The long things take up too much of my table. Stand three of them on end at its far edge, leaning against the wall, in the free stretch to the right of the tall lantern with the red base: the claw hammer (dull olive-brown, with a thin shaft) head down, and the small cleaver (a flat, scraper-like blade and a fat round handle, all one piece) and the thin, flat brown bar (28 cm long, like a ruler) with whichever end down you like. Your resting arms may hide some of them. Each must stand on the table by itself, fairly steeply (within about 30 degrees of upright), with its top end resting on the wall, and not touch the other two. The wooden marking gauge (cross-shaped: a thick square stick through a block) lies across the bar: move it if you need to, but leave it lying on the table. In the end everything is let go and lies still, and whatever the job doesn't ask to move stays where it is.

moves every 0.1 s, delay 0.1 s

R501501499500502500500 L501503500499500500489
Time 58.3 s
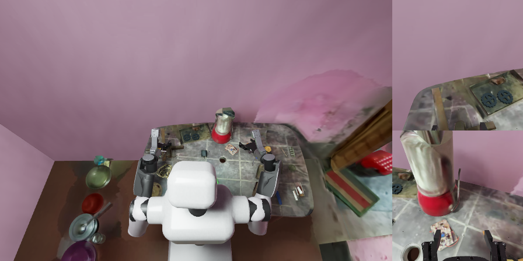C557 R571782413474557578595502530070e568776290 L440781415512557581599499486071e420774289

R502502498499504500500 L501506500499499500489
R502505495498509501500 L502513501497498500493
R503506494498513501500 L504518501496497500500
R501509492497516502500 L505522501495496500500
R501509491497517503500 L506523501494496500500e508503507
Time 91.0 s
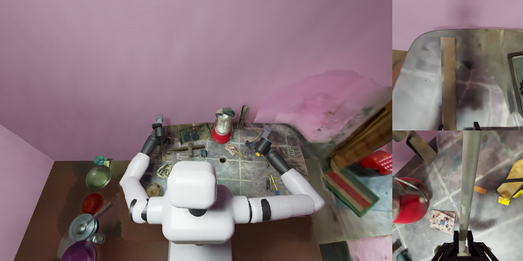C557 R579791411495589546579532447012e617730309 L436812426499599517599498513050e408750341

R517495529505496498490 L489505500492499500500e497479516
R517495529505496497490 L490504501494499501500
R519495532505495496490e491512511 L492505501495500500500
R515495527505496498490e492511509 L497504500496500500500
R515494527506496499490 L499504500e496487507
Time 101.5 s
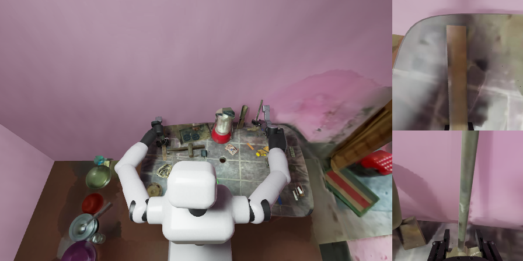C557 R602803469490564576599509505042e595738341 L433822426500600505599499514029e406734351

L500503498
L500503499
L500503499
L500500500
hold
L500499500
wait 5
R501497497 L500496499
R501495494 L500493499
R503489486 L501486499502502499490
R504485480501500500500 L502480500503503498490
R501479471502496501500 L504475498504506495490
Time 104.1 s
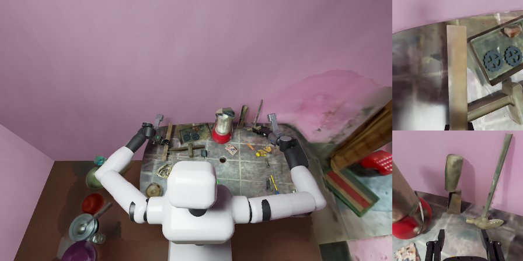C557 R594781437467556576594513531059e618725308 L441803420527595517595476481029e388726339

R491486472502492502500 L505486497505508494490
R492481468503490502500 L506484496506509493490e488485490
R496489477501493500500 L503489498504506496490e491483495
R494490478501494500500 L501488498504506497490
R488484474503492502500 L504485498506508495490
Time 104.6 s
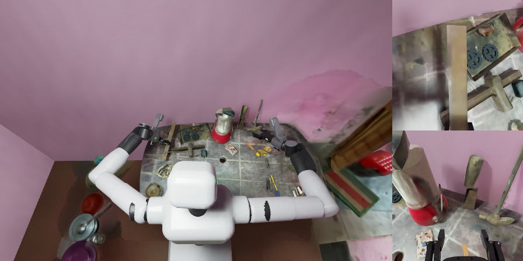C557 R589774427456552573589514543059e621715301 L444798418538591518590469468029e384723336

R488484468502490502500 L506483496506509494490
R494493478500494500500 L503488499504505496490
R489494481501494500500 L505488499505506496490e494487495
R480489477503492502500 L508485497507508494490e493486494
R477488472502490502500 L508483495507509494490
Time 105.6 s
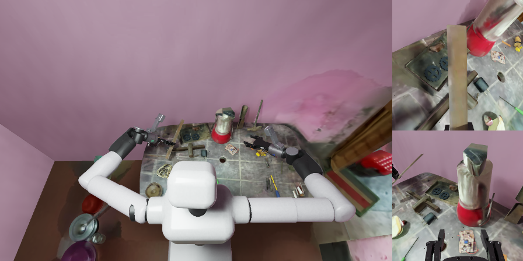C557 R568762405432542560570514570059e622697294 L455785413563575521568460439029e378717329

R474493484502492502500 L518493493507506494490
R468492481502490502500 L523492490508507493490
R478493487502493501500 L514495493506505496490
R477492489503493502500 L515495493506505495490
R470491487503492502500 L519493492508506494490
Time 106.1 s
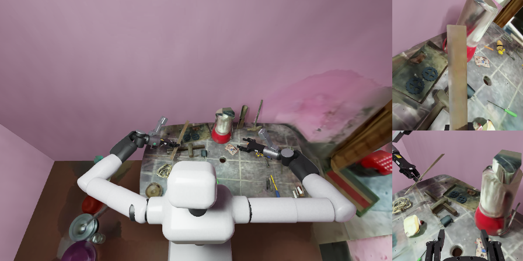C557 R556759398424538552560513579059e622697294 L464782410572566523558461429029e377718326

R464490485503490503500 L524493489508507493490
R476493491502493502500 L515496492505504495490
R476495494503493502500 L515496492506505495490
R468495493504491503500 L521493491508506494490
R463493492503490504500 L525492489508507493490
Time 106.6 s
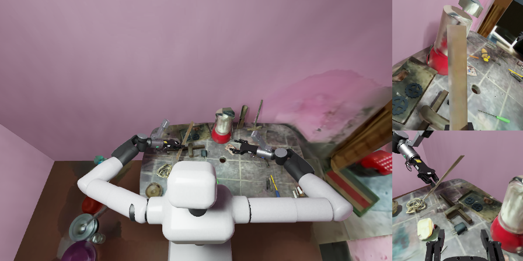C557 R544757394417535543549511586059e622702296 L472779406580555523548464420029e377720325

R463493495503489504500 L528492488509508492490
R462493498504488504500 L531491487511509491490
R470494501504491504500 L525493488508508493490
R472494501504490504500 L527493487508508492490
R471496501505488504500 L531490488511509490490e507517505
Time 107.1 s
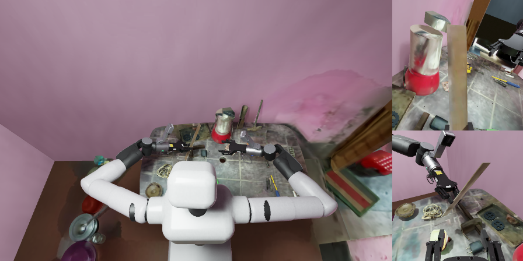C557 R525757391408528526529508595059e620721303 L486774400590538519531472409029e378724326

R478494502504492504500e488534514 L523494489508507493490e506515503
R483495501503492503500e487529514 L520493492508506493490
R485497500503490503500 L521491493510507492490
R486497502503491503500 L522493491508507493490
R489497502503493503500 L517495493508506494490
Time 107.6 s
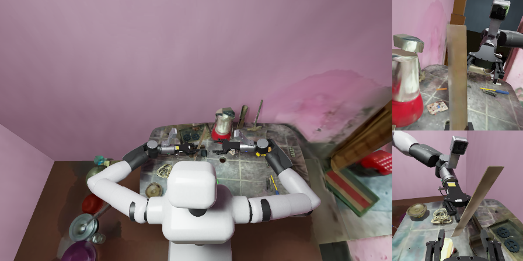C557 R516756392403523511512504599059e614734311 L497770395597522512517482403029e382730329

R492497501502494503500 L514495494508506493490
R494498501502495502500 L512497495507506494490
R496499501502496501500 L509498496506505496490
R497499501 L506498497504503498490
R498499501501498501500 L505498497504503497490
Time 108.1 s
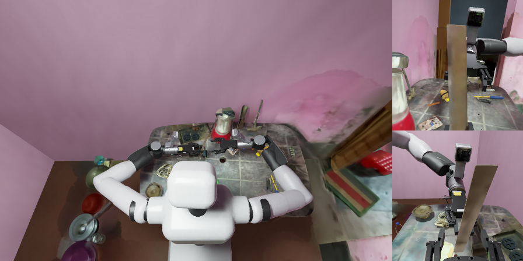C557 R514755392402520504504501600059e611738316 L502769393599513507508490401029e385734332

L506497497505504496490
R499499501501498501500 L506498497505504496490
R498499500 L506497498505504496490
Re501494504 L505498498505503496490
Re503492503 L505498498505503497490
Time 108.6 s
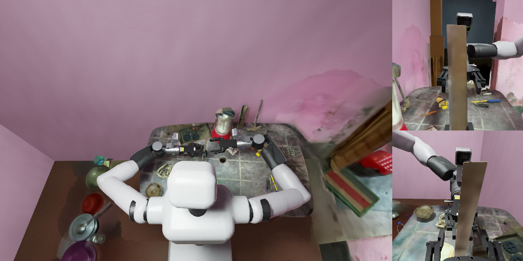C557 R512755392402519501501500600059e610739318 L505768392600505501501498400029e388736334

L503499498503502498490
L501498500
hold
hold
L501498499
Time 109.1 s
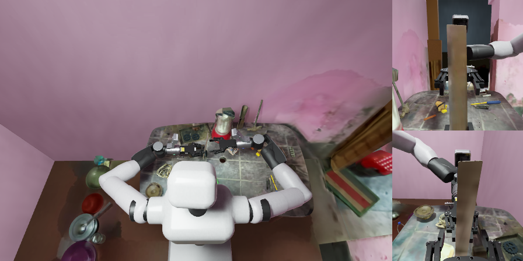C557 R513755392402519501501500600059e610738318 L505768392600503500500500400029e389737334

L501498499
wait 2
R497501500
R494502500
R489503500
R486503499500498500500
R490501499
R492501500
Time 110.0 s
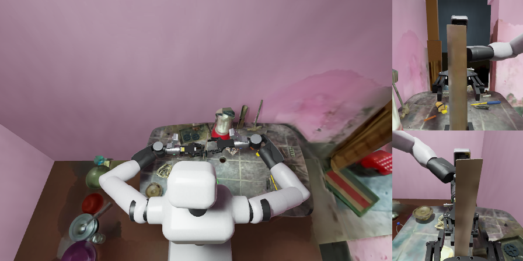C557 R509756392402519500500499600059e609739320 L505767392600503500500500400029e389737334

R492503500
R492503500
R493502500
R493501500e499497505
R494502499e500496504
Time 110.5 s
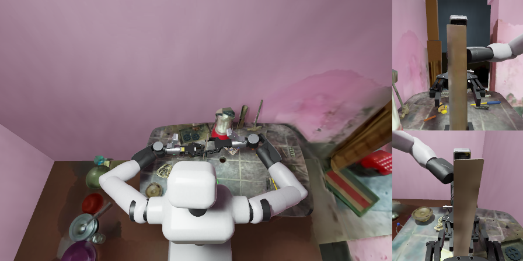C557 R506757393402519500500500600059e608740321 L505767392600503500500500400029e389737334

R496501499
R496501500
R496500500499499499500
R496501499
R498500500500500500460
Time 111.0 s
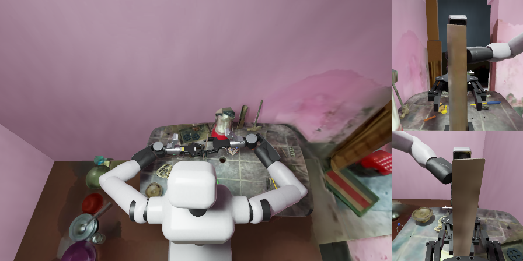C557 R504757393402520499499500600059e608739323 L505767392600503500500500400030e389737334

R499501500500500500460
R500501499500500500460
R500501500500500500470
R500501500500500500471
R500501500500500500471
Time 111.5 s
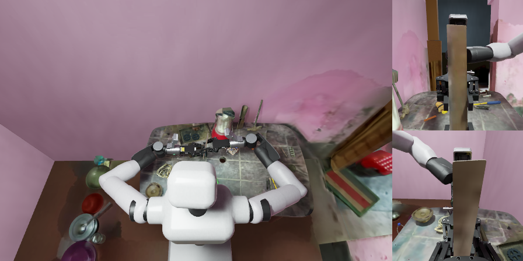C557 R504757393402520499499500600030e607739323 L505767392600503500500500400030e389737334

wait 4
L500500500500500500524
L500500500500500500524
L500500500500500500521
R499498500 L499501501500500501505
R499498500
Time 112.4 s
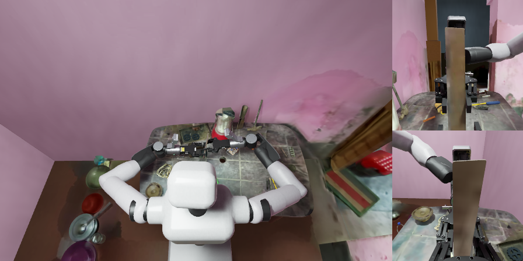C557 R504758393402520499499500600030e608740323 L506767391600503499499500400052e389737334

L499501502
L499502501
R506498500 L496501501
R512497501 L494501501
R526498504500503499490 L488500502
R535500506499505499490 L484499502
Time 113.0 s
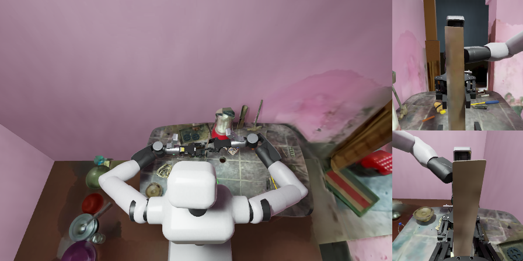C557 R507756393402519499499500600030e609738322 L505767391600503498498501400052e389737334

R528501504499504499490 L486499503
R528503505499505499490 L487499503
R533503506500507499490 L486498502
R539504508499508498490 L483498502
R526504505499506498490 L488499502
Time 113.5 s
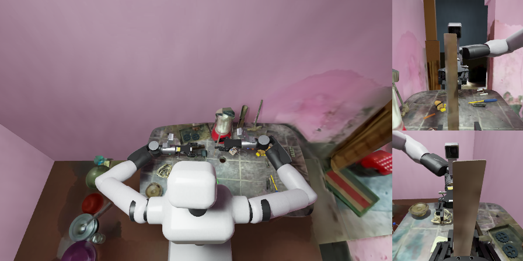C557 R524757395403521510510502599030e614732314 L498766391600504498498501400052e386735332

R526504505499506498490 L489499503
R531503506499507498490 L488498502
R539504508499509498490 L485498503
R527504506499506498490 L488499503
R527506505499506498490 L489499503
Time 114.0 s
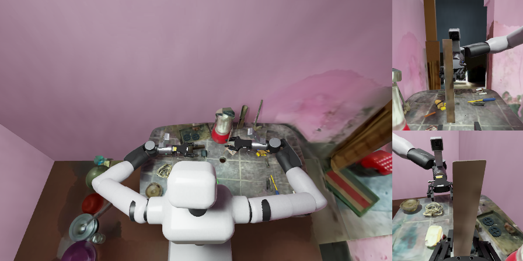C557 R536757397405523519520503598030e618726308 L494765391600503498498501400052e384734330

R531504506499507499490 L488499503
R540506508499509498490 L485499503
R527504505499506498490 L489500503
R526504506499507498490 L490500504
R531503508499508498490 L489499503
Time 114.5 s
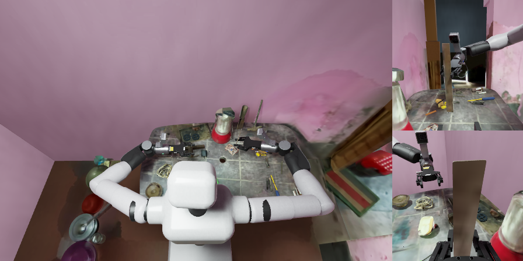C557 R551759400408524530532504595030e620720304 L489764390600503498498501400052e383732328

R539506509499509497490 L486499503
R526504506499506498490 L490499503
R525505508499506498490 L491500504
R530505513499508499490 L489499503
R537506516499510498490 L487499504
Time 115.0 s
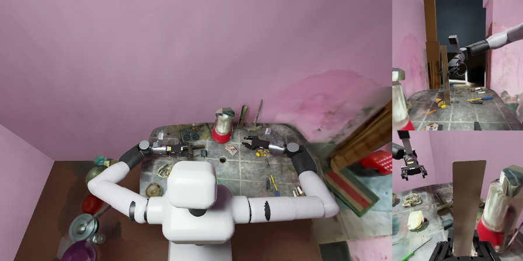C557 R566761404413527542544505590030e621716302 L485764390600503498498501400052e381731327

R522504510499506498490 L491500504
R520505512499505499490 L492500503
R525506519499507499490 L491499502
R531505524499509498490 L489499503
R518501515500506499490 L492500503
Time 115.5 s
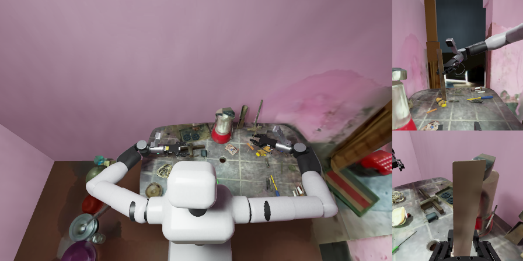C557 R579764412420531551555506583030e621718303 L482763391600503498498501400052e380730326

R518501516501506499490 L493500503
R523504521500508499490 L492499503
R528505526499509498490 L491499503
R527503526499509498490 L491500503
R527502526500510499490 L491500503
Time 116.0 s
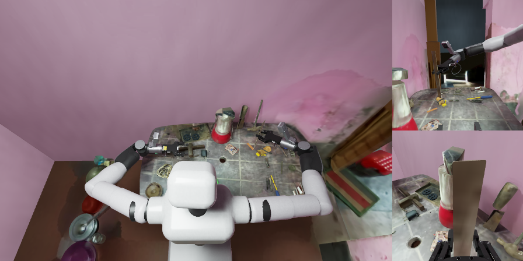C557 R591767421428534561566506575030e619722306 L479763391600503498498501400052e380730325

R525502524500509499490 L492500503
R525503523500509498490e494513509 L492500503
R527503525500510498490 L493499503
R523502521500509499490 L493500503
R523504521499510499490 L494500503
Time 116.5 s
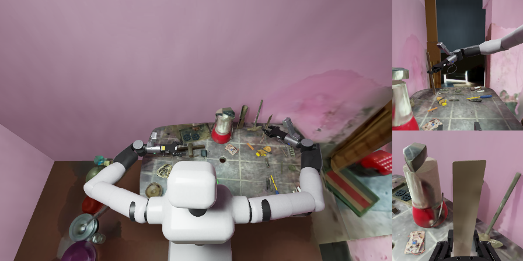C557 R604769432440537571577505563030e617727311 L477762391600503498498501400052e379729324

R526503524499511499490 L494500503
R520502518500508499490 L495500503
R520502519500509498490 L496500503
R525505523499511498490 L496500503
R517503516499508499490 L496500503
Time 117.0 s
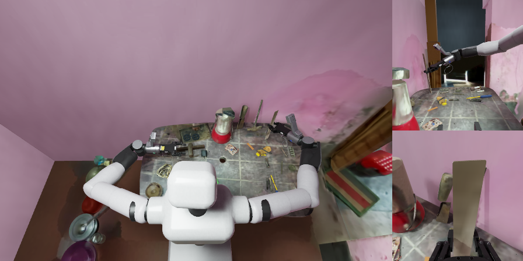C557 R616772442454539580588504548030e615730316 L476762391600503498498501400052e379729324

R513503518499508499490 L497500502
R516506522499511498490 L498500502
R512507527499513498490 L498500502
R508508528498513497490 L498500502
R502509528498512497490 L498500502
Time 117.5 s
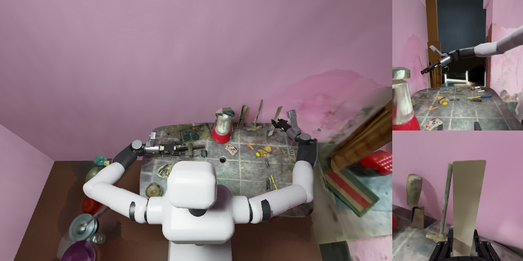C557 R623775452471542586595502531030e612732321 L476762391600504499499501400052e379729324

R499508527499512498490 L498500502
R498508525499512498490
R498508524499513498490
R499506523499513498490e483512515
R498506521499512498490e481512516
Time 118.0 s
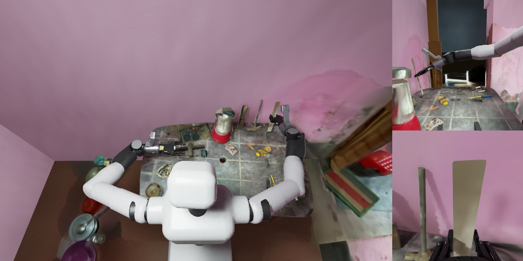C557 R625780464494546588600498508030e606736329 L476762391600504499499501400052e379729324

R498503520500512499490
R498504518499512498490
R498501511499507499490
R498500510500504500490
R503501509500505499490
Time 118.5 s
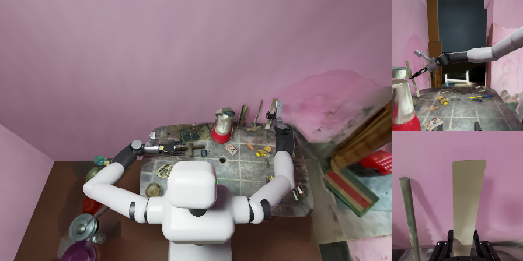C557 R625783472511548587599496489030e598740337 L476762391600504499499501400052e379728324

R500501508500504499490 Le499495503
R498501507 Le499495503
R501502507
R501501507500501499490
R500500506
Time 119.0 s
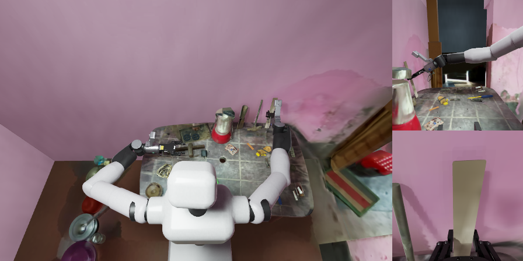C557 R625784475515549586599496485030e594739341 L476762392600504499499500400052e379727325

R500500506
R501501505
R500500504
R500499503
R500499502
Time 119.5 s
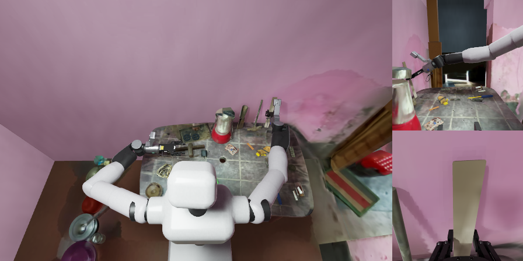C557 R625785477515549586599496485030e592738344 L476762391600504499499500400052e379727325

hold
hold
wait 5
R501501500
R501502500
R500504500
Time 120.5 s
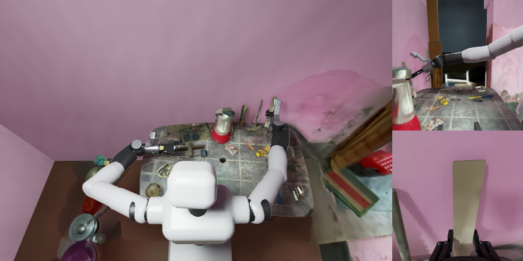C557 R625785478516548586599495485030e591738345 L476762391600504499499500400052e379727325

R499504500
R499504500
R499504500
R499504500
R499504499
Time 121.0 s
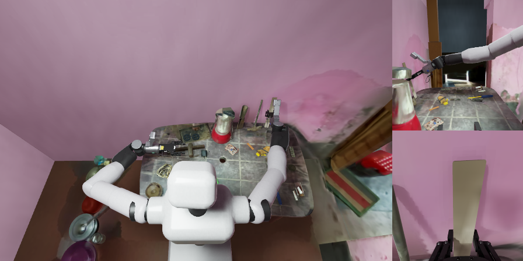C557 R625786478516548586599495485030e590738345 L476762391600504499499500400052e379727325

R500505499
R500506499
R500500500
R500500500500500500490
hold
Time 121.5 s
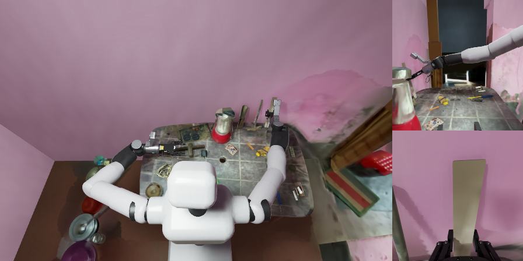C557 R625786478515548587599495485030e590737346 L476762391600504499499500400052e379727325

hold
R500502499
R500502499
R500502499
R500502499500500500524
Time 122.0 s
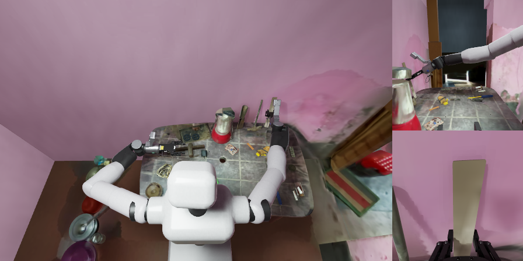C557 R625786478515547587599495485030e590737346 L476762391600504499499500400052e379727325

R500501500500500500524
R500501500500500500521
R500502499499500500505
R499502499
hold
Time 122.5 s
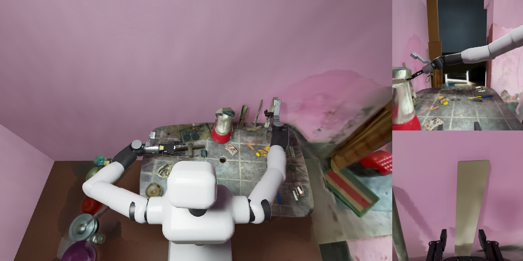C557 R626786478516547587599495485052e590738345 L476762391600504499499500400052e379727325

hold
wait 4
R500499497
R500497494
R501494486
R501492481
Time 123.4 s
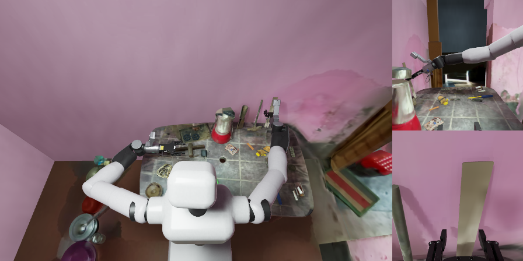C557 R624785477515548587599495485052e593739343 L476762391600504499499500400052e379727325

R500487476
R499482473
R499476473
R499472474
R498468476
